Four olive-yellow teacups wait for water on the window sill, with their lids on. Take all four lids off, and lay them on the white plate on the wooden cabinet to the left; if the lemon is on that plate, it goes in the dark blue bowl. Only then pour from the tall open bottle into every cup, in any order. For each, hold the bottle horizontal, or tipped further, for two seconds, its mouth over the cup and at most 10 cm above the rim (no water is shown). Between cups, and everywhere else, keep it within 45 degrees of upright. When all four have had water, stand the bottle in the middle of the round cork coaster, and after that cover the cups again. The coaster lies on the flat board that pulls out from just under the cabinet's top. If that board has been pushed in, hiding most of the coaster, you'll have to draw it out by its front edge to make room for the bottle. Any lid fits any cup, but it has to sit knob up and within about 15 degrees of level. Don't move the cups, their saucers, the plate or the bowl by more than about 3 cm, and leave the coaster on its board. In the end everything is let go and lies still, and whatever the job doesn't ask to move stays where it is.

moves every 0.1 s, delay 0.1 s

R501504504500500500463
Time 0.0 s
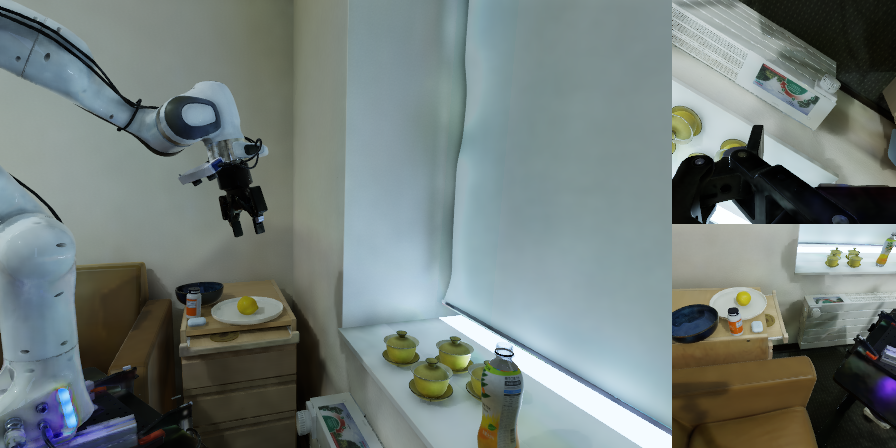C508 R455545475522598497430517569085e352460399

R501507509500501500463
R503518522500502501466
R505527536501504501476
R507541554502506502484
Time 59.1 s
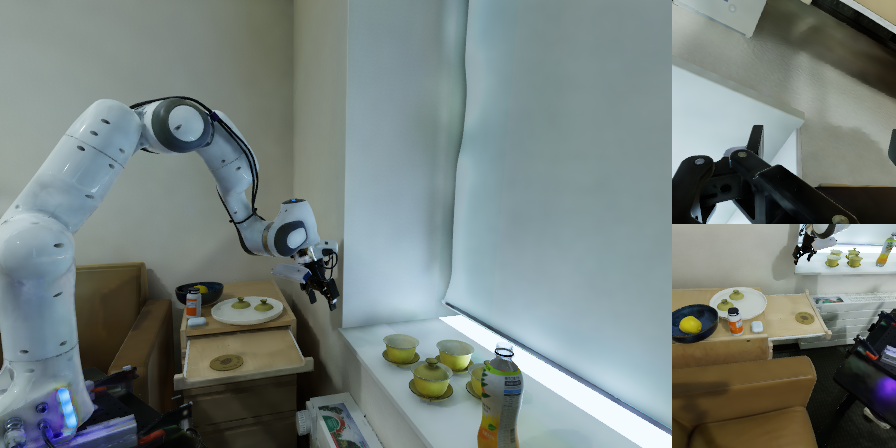C508 R496611539522596519434500575085e417482460

R547486417501515501500
R546486418501515502500
R546487419501515502500
R546487419500515503500
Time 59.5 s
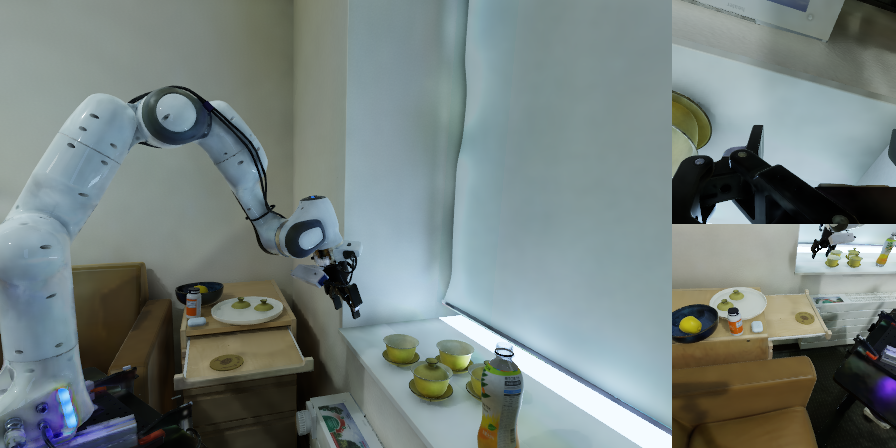C508 R514608514525596514449501586085e421479452

R548487420500514503500
R550487423500513503500
R552488424501512502500
R554490425501512502500
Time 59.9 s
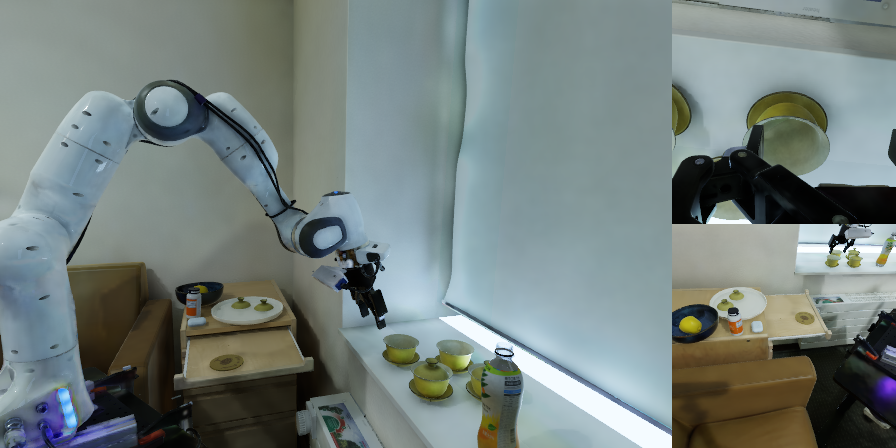C508 R530604489526596509465501593085e424479444

R555496427501511502500
R556501430501510502500
R551509441502507502500
R545516451502505502500
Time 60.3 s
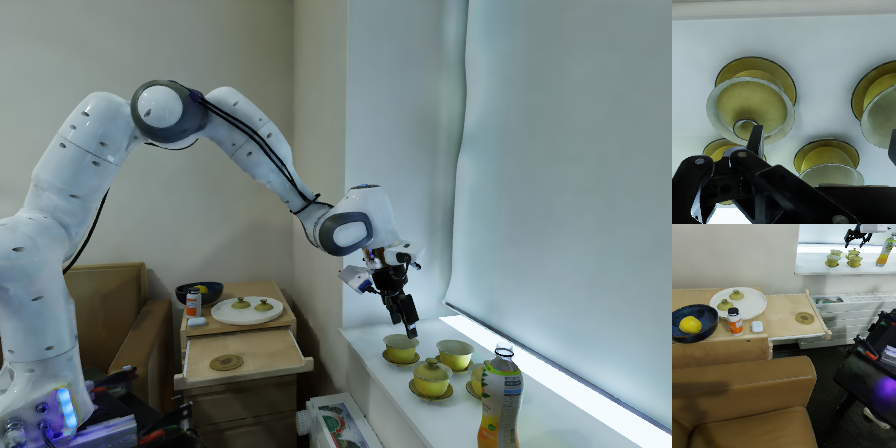C508 R546600465526596504478502597085e429481438

R533526469502503501500
R523534484
R513533496
R508528502
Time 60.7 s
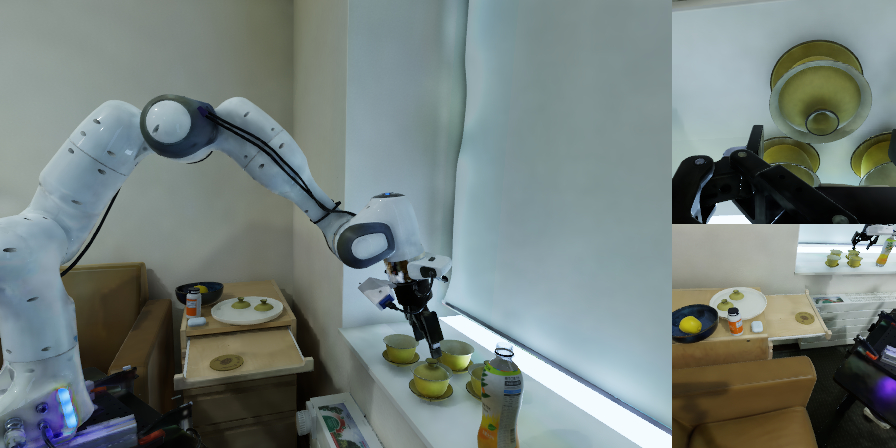C508 R554606453525597502483502599085e435488435

R507517503503498499500
R507508503503498499500
R506503503503498499500
R506501503503498498500
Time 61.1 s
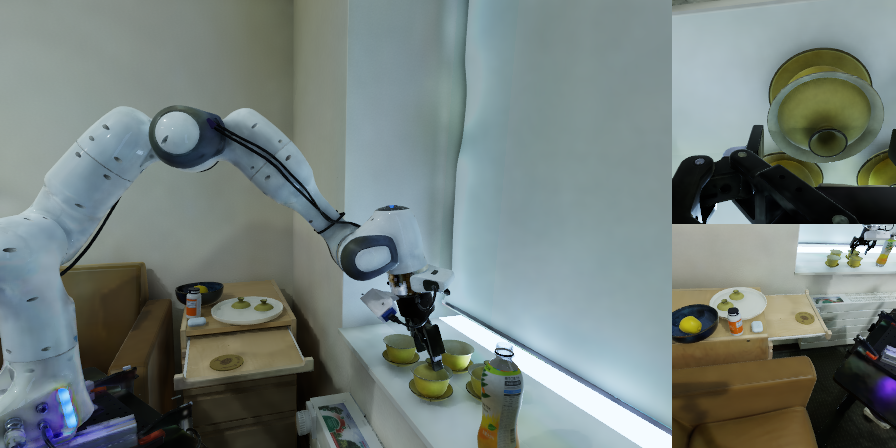C508 R555611453524597502483502599085e438492435

R504501502503498499500
R503502502503498499500
R503503502
R503502501
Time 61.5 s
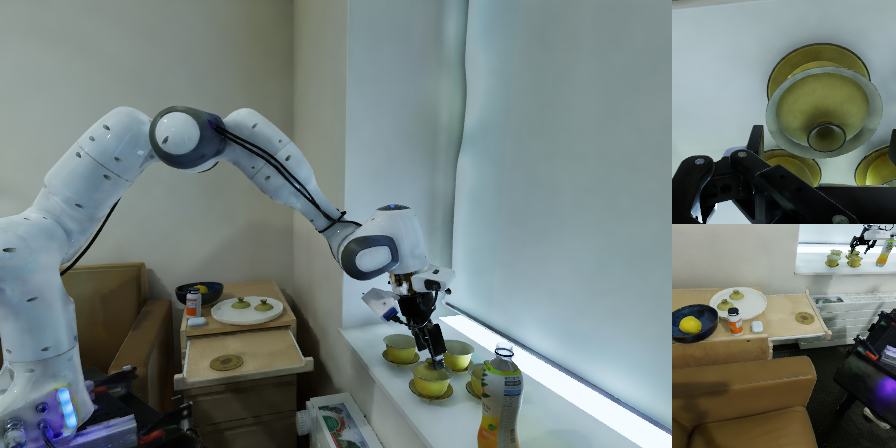C508 R555611453524597503482501598085e438492435

R502502501
hold
hold
hold
